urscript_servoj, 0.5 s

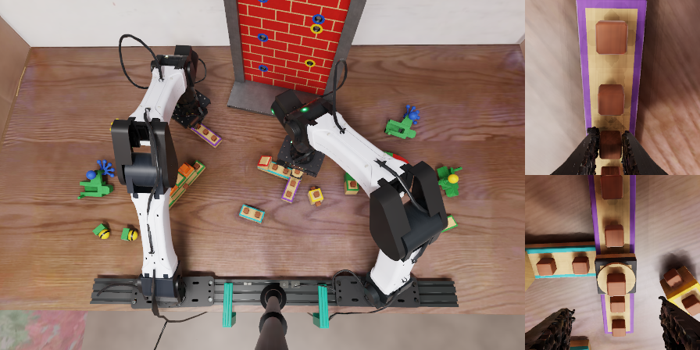R joints 32 109 84 -65 -2 53, 301 -64 89, -2 2 -100, -38 -92 -1, 53. L joints -5 137 115 -69 1 -55, 462 222 34, 0 1 -100, 78 -63 0, 13. Camera 0 21 873, 34 1 -94, 0 -100 -1
servoj([0.5562, 1.8966, 1.4712, -1.1367, -0.0378, 0.9297]) # right
rq_move(110) # right
servoj([-0.0806, 2.3829, 2.0127, -1.2053, 0.0150, -0.9576]) # left
rq_move(220) # left

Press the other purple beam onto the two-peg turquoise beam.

servoj([0.4429, 1.7349, 1.3279, -1.1209, 0.0011, 0.7170]) # right
rq_move(108) # right
servoj([-0.0968, 2.2967, 2.0511, -1.3207, 0.0127, -0.8778]) # left
rq_move(255) # left
